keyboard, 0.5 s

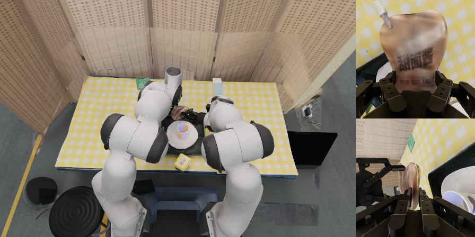R 65 1091 671, -79 42 45, 36 91 -22, 12. L -1 1090 712, 0 100 1, 50 0 87, 70. Camera 1255, 2 86 51, 100 -3 0

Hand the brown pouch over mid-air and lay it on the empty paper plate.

R> x12 L> w1 z15
